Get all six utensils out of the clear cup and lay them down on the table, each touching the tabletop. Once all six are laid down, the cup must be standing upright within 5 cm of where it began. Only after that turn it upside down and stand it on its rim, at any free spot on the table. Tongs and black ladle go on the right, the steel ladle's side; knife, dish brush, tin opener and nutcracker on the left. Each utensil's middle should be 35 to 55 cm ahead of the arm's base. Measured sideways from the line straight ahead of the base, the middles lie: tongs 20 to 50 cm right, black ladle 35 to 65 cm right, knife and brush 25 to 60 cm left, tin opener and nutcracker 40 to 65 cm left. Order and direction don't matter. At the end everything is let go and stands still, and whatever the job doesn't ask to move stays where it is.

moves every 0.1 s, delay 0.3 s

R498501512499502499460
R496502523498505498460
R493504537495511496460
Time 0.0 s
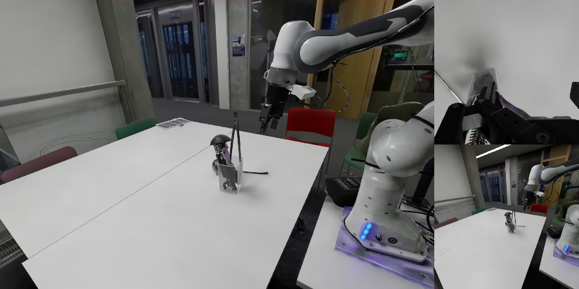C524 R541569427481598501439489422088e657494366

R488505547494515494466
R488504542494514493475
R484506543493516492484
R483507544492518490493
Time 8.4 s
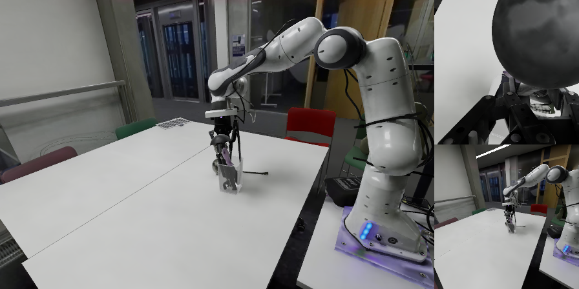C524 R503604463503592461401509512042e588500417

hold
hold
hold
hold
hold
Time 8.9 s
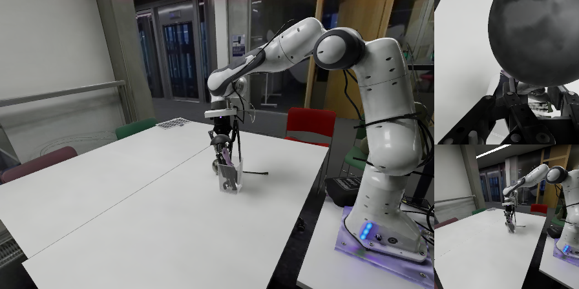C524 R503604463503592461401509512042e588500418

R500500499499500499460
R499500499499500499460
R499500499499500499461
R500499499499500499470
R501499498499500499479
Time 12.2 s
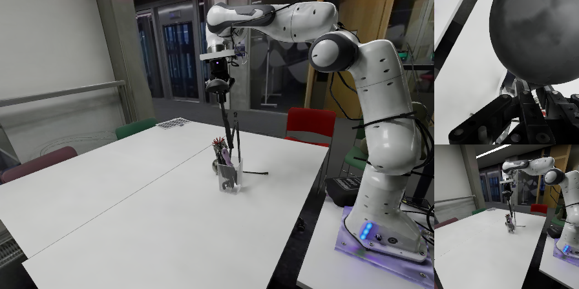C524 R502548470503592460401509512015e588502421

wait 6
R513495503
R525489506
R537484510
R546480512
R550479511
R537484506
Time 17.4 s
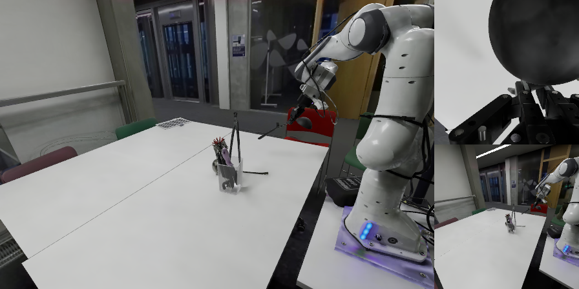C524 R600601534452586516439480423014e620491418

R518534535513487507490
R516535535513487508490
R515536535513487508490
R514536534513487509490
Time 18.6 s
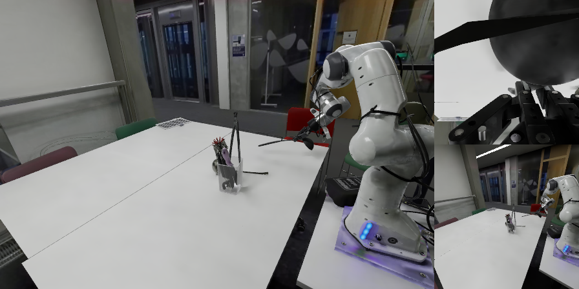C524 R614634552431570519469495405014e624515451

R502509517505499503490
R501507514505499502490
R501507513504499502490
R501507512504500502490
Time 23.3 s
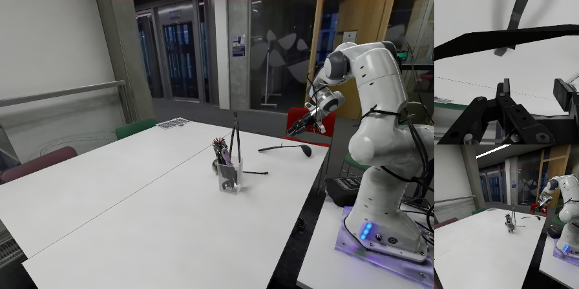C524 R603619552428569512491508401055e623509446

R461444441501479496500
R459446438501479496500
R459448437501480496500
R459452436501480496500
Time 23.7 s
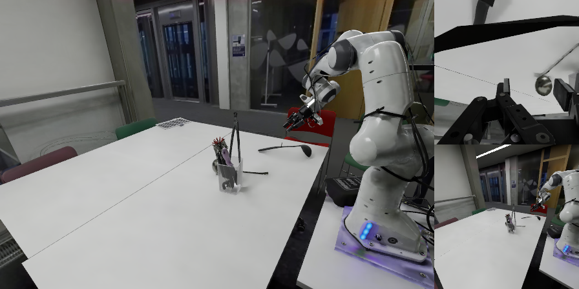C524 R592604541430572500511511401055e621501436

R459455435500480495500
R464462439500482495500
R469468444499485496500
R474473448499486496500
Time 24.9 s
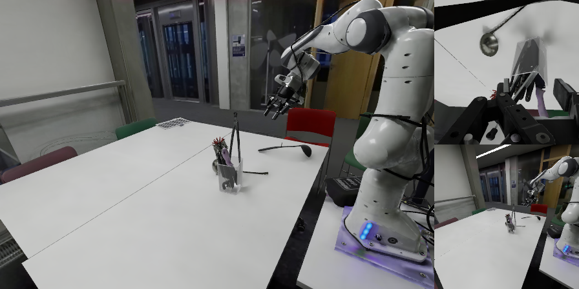C524 R560580511442578478555517418055e618489414

R486489461498492496500
R485490461498491495500
R485491459499490495500
R481491456499489495500
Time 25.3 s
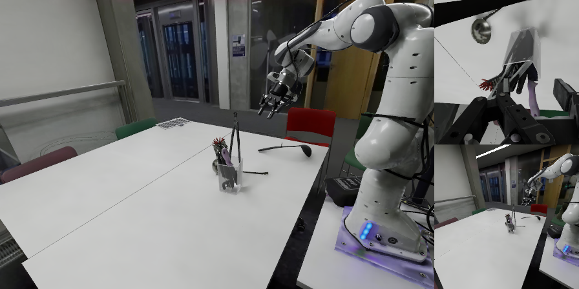C524 R551576502447580473564517425055e618488410

R487493463499492495500
R487495462499492495500
R486497461499491495500
R482498458499490495500
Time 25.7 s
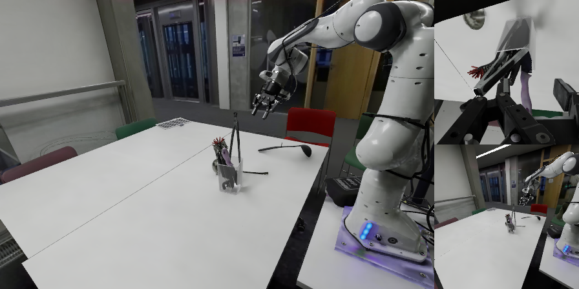C524 R543574495451582470572517432055e617488407

R489499465499493495500
R488501464499494495500
R487504464499494495500
R482506461500494495500
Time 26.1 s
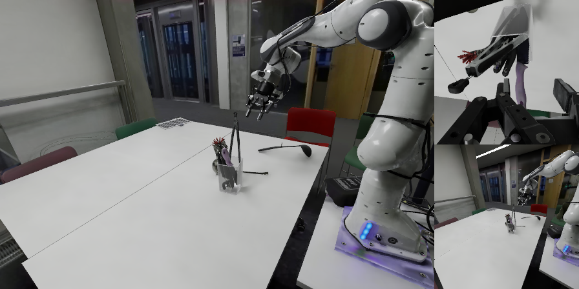C524 R535574487456583466578517440055e616487405

R489505469500496495500
R487509470501497496500
R486513471501499496500
R483517468501499496500
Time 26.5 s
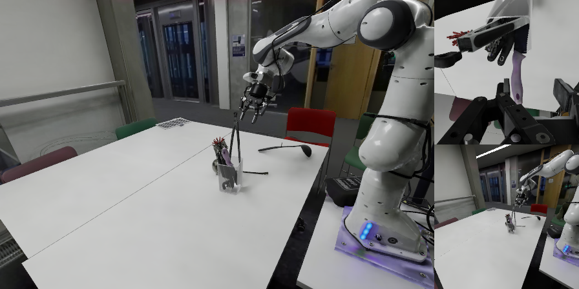C524 R527575478461584463583515447055e614487404

R489513474500500496500
R488516474500501497500
R487520475500502498500
R484523473500502498500
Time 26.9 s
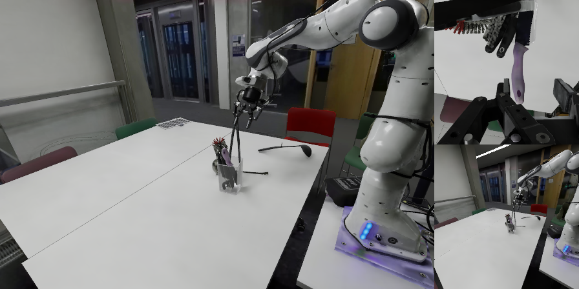C524 R520579470464585462586514450055e613487403

R487520477499502498500
R489519479498503498500
R491518484498503499500
R492517486498503499500
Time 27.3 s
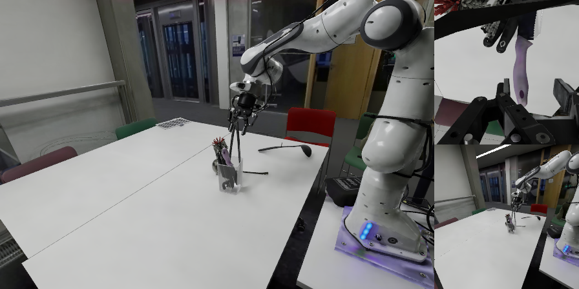C524 R514585463465586463586514452055e611487402

R493515487498503499500
R494513488499503499500
R496511490499503499500
R497509490499503499500
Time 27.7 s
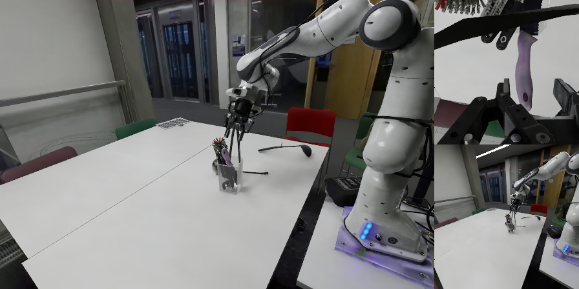C524 R510589460465586463586514451055e610488403

R498508491498503499500
R498508491498503499500
R498509491498503499500
R499507493498503498500
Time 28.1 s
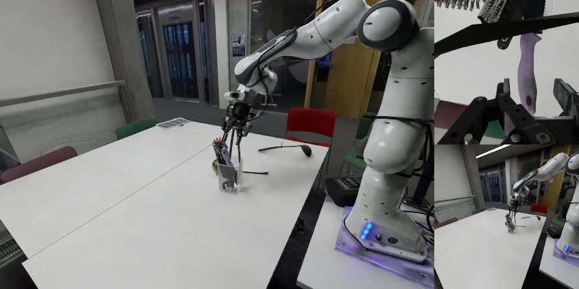C524 R508591458465586463586514451055e609488403

R500505494498503498500
R501503495499503499500
R502502496499503499500
R502502496499503499500
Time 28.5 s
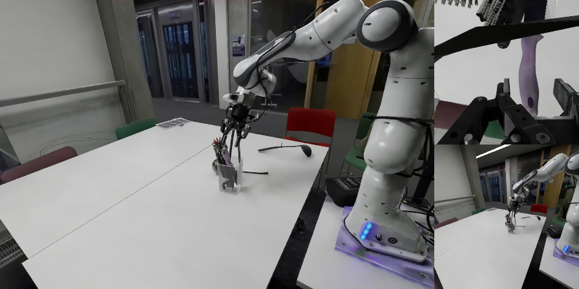C524 R507593457465586463586514451055e608488403

R503502496498503499500
R503502496
R503501497
R502499499
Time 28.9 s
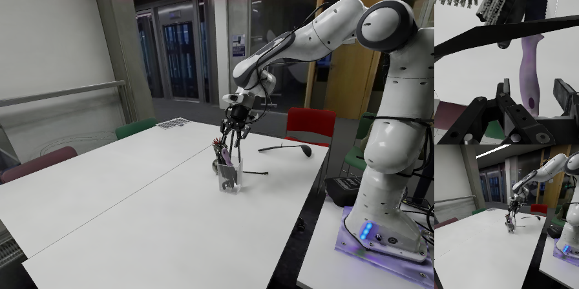C524 R507593457465586463586514450055e608488403

R502498500
R502498500
R502498500
R501498499
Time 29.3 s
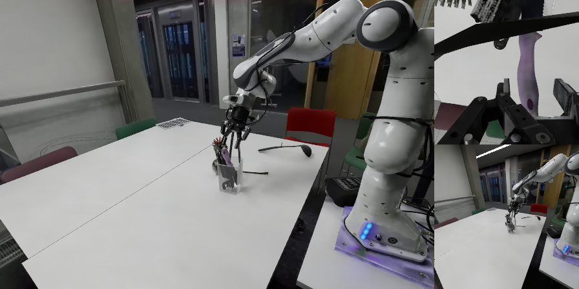C524 R507594456465586462585512449055e608488403

R501498499
R501499499
hold
hold
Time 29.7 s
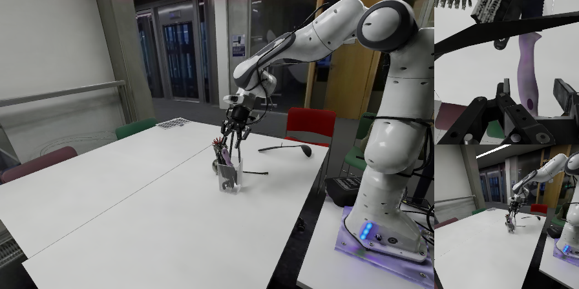C524 R508594456464586463585513448055e608488403

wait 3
R496509495
R492516492
R492517492
R490520492
R490520494
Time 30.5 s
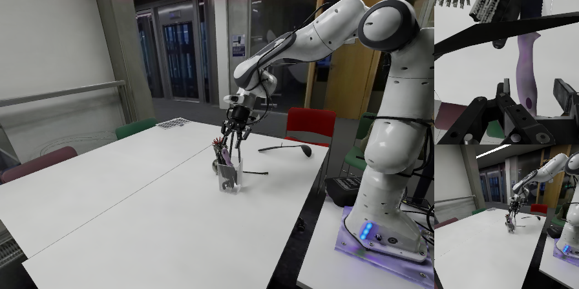C524 R507595454464586463585513448055e608488403

R489520496
R490518497
R490516498
R491515498
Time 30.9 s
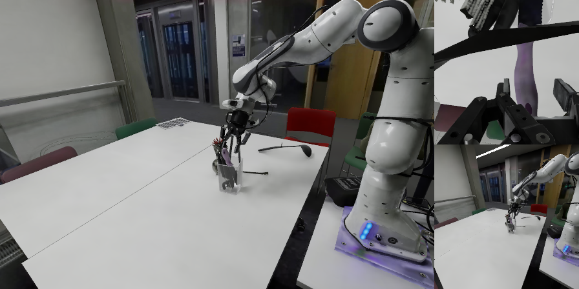C524 R506599452464586463584512448055e607488403

R491514498
R491514498
R491513498
R492510500
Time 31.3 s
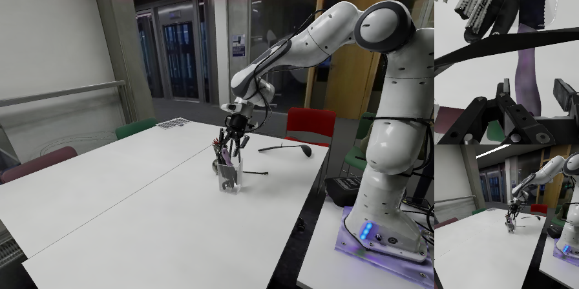C524 R505602451464586463584512447055e606489404

R493508501
R494506501
R494505502
R494505502
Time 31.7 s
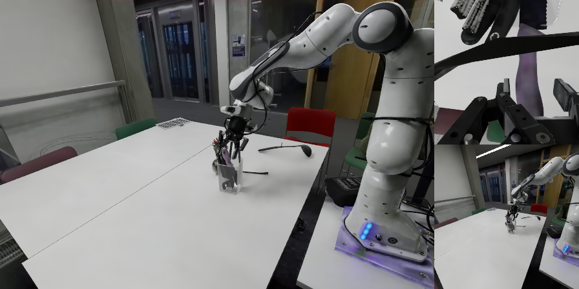C524 R504604450465586463584512447055e605489405

R495505502
R496503502
R497501503
R498499503
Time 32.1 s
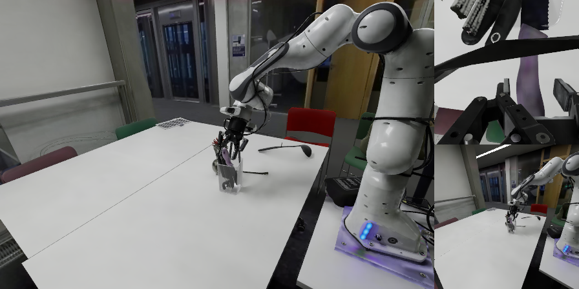C524 R503605450465586463585512448055e604490405

R499498502
hold
hold
hold
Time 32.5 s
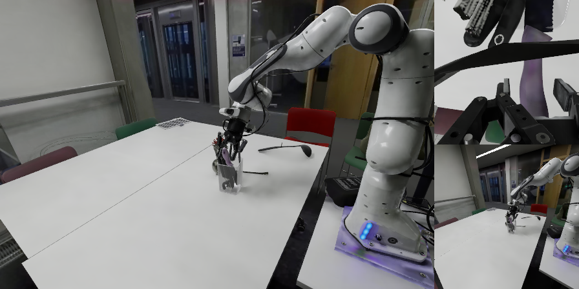C524 R503605451464586463585513448055e603490406

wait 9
R501500499500499499460
R501500500500500499460
R501500500501500500460
R501500501501500500460
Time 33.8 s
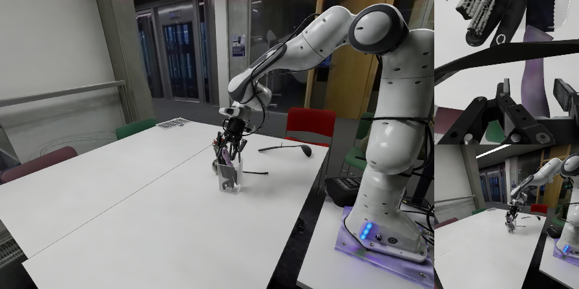C524 R503605450464586462585513449053e603490406

R501500501501500500466
R501500501501500500471
R501500501501500500471
R501500501501500500471
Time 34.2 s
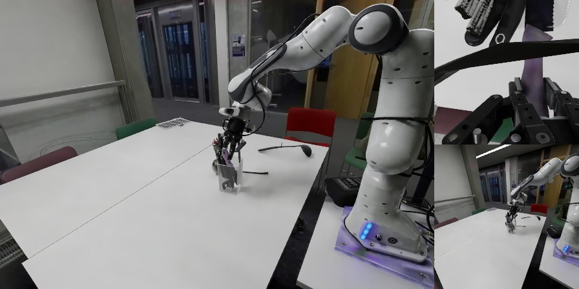C524 R503605450464586462585513449030e603490406

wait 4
R500496500
R500492499
R498479496
R497467492
R495452487
R494441483
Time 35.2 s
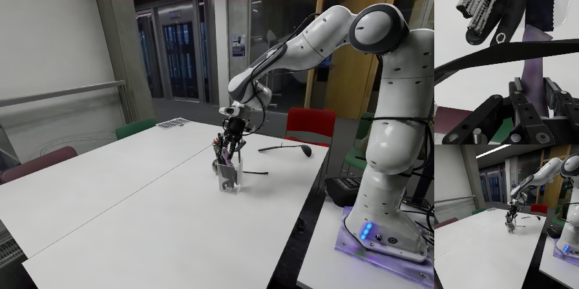C524 R502604451464586463585514449029e604489405

R493435481
R493433481
R493434481
R493435481
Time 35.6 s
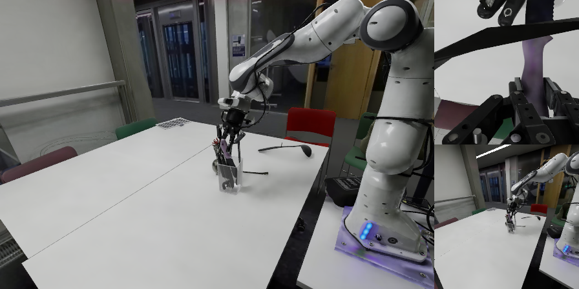C524 R501590448463586464585515449029e609488400

R493436482498500498490
R492437483498500497490
R494456488498500497490
R495475493
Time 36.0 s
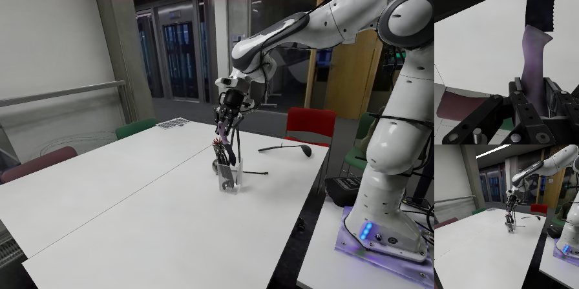C524 R499568442463586464585515450029e615486393

R497491496
R497500498498501498490
R497501498
R497501499
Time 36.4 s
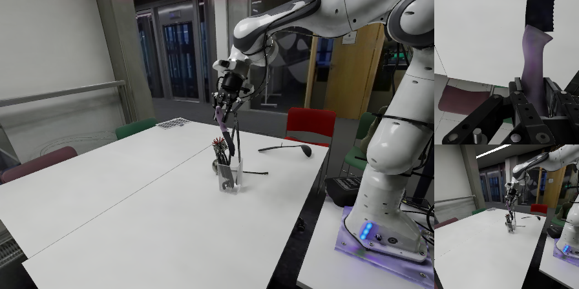C524 R498559440463586464585515450029e617485391

R497501499
R497500500
R497499501
R498499501
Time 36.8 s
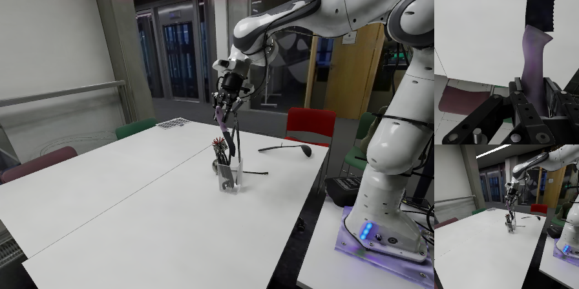C524 R498559439464586464585514449029e616485391

hold
hold
hold
hold
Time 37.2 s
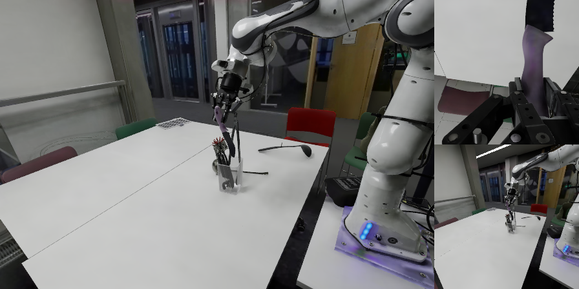C524 R497559440465586463585513449029e616486392

hold
R497497494500503497490
R493494487501507494490
R487500479501513491490
R482507472502517488490
R481520471502520487490
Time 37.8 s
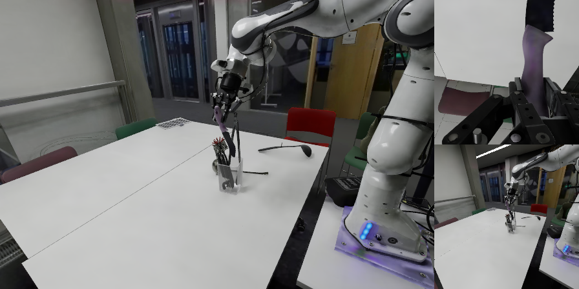C524 R496558438467587464583509445029e615486392

R480530474503521487490
R481539480503522487490
R484545484503522487490
R486548486503523487490
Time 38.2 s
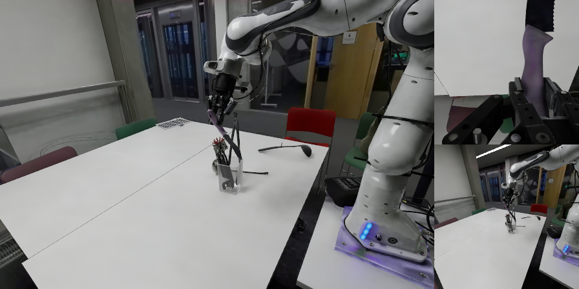C524 R492561429474591470574499433029e613486391

R486549487503523487490
R487548487503522487490
R487548487503522488490
R487548488503522488490
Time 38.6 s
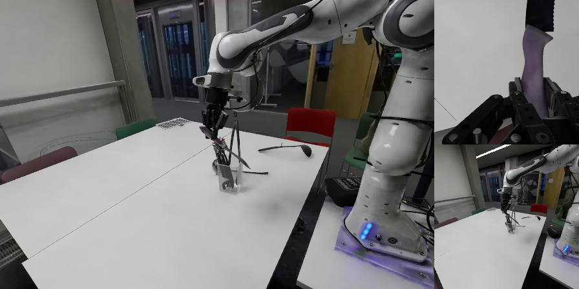C524 R488576423485596477553488416029e607487394

R486547488503522488490
R485547489503522488490
R484546489502522488490
R484547489502522488490
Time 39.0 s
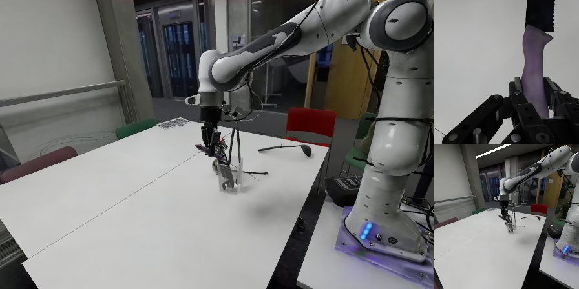C524 R487589420494598482534485407029e601489397

R484547489501521488490
R485547489501521487490
R487547489501521486490
R489547490501521485490
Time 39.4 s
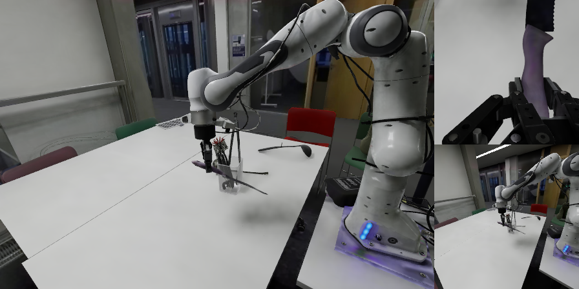C524 R484605416506599484507484402029e590495402

R490547490501521485490
R490546491501521485490
R490546491501521485490
R491546491501522485490
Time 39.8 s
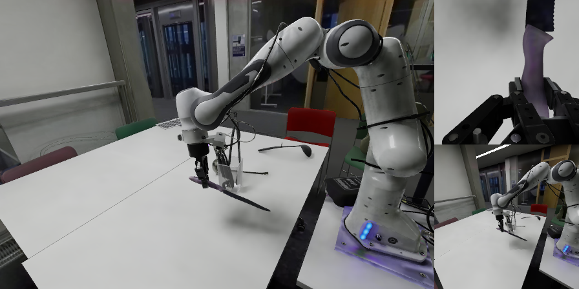C524 R483617413516597483485485402029e580502406

R491547491501522485490
R491547491501520485490
R491548491501518486490
R491536492500513490490
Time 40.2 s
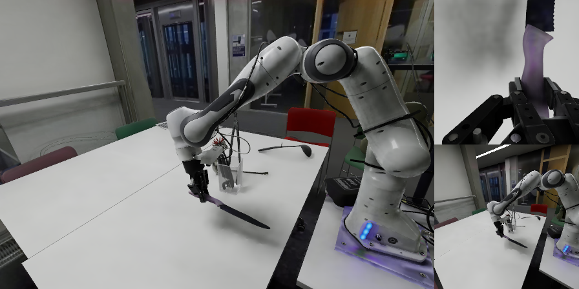C524 R481631411527594480462491408029e569512409

R492533492499510493490
R493528492499508495490
R495525492498507496490
R496520492498506497490
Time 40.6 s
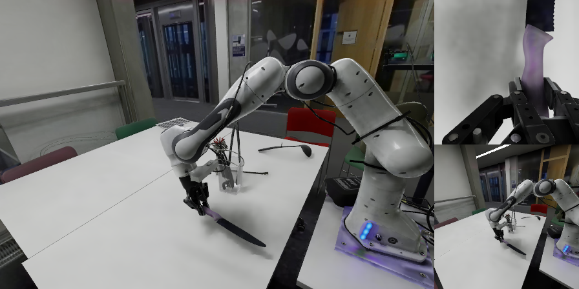C524 R480645410534591477448498415029e561523410

R496517492498504497490
R497514493498503498490
R497511493498503499490
R498510493497502499490
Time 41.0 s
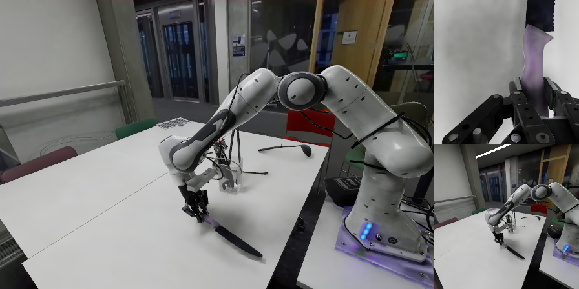C524 R479653410536590476443501418029e557529411

R498509493497502500490
R498508493497502500490
R498508493498502500490
R497507493
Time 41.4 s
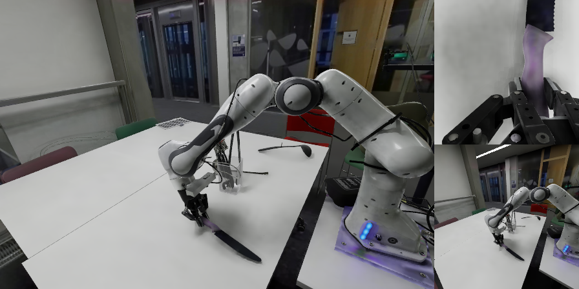C524 R479657409537590476443502418029e555533411

R497505493
R497503493
R497501494
R498500494
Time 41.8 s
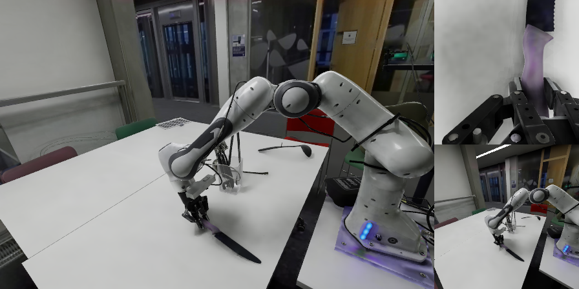C524 R479658409538589476442502418029e554534411

R498500495
R499500497
R499500498
hold
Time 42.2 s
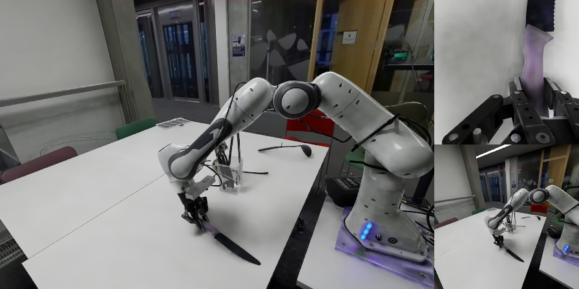C524 R479659408537589474441501419029e554534411

hold
hold
hold
hold
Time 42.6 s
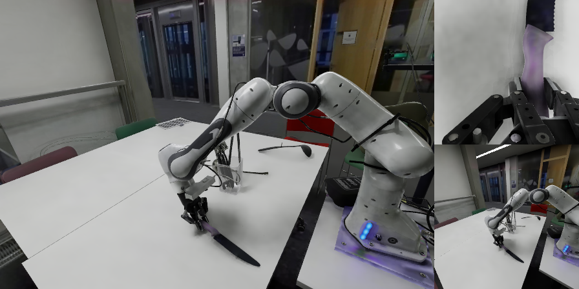C524 R478659407537589474441501419029e554534411

hold
R501500500499499500526
R501500500499499500526
R501500500500500500526
R501500500500500500519
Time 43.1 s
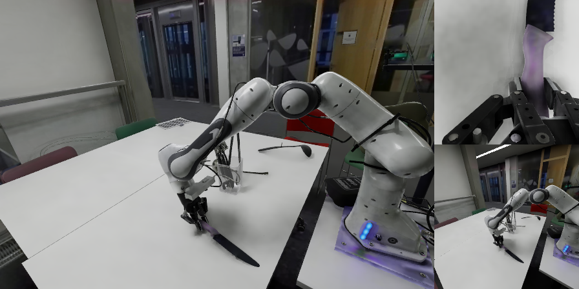C524 R478659407537589474441500419033e554534411

R501500500500500500511
R501500500
hold
hold
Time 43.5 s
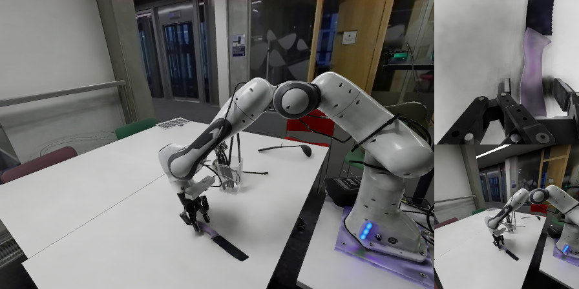C524 R478659407537589474441500419056e554534411

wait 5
R501490501
R501480502
R504463508503503501500
R509447514506505501500
R515438521510509501500
R519433524513513501500
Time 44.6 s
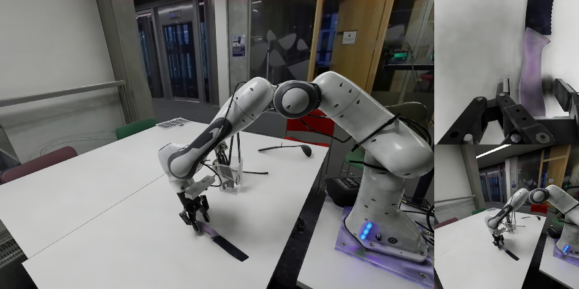C524 R477656408535590474441500419056e556531410

R523436526516515502500
R525440528519517502500
R525445530521517503500
R525449531522517503500
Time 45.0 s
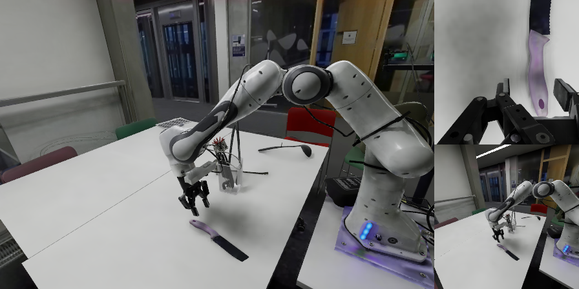C524 R479639415531593480433506426056e562520408

R525451531523517504500
R524452532523518504500
R524452534523518504500
R523453535522517504500
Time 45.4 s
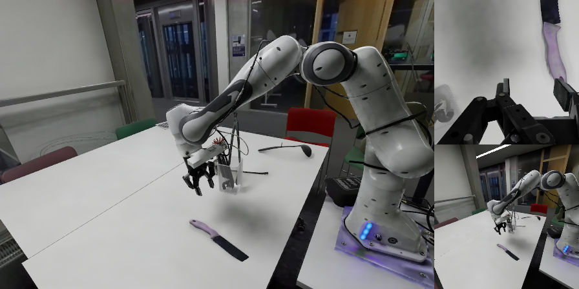C524 R484623425525597493421516441056e573507404

R523454537522517504500
R522455538522517505500
R522457539522517505500
R522458540522517505500
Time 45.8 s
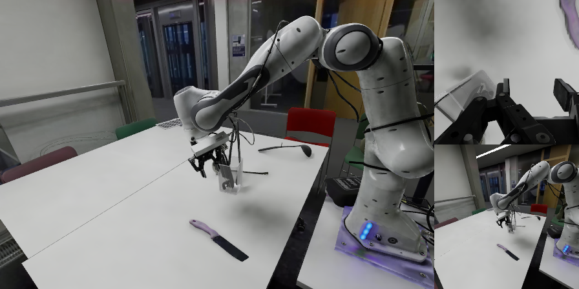C524 R490609436521597509411523460056e582499400

R522460541522518505500
R522461542522518505500
R521465541522517505500
R521468540521516504500
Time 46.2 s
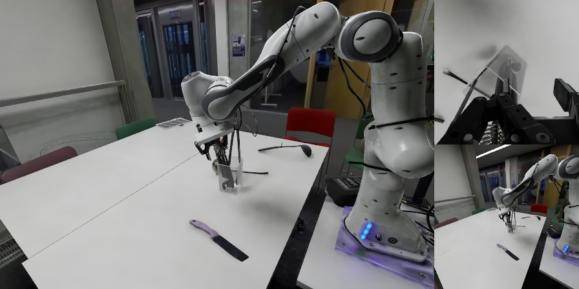C524 R497596450520594527404525484056e591493398

R517474531517512503500
R517477532516512502500
R518478535517513502500
R517480532515512502500
